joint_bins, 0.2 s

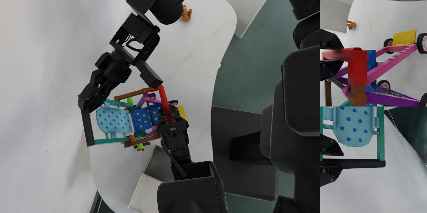R joints -120 -41 123 -106 -28 -1 4, 556 69 407, 46 79 -40, 40 21 89, 20. L joints 38 136 34 -142 -70 -6 -9, 340 4 283, 28 -66 -70, 89 45 -7, 20. Camera 329 160 963, 5 -23 -97, -98 -21 0

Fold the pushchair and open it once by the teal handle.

131 132 125 137 122 124 139 0 131 131 128 124 122 131 117 0
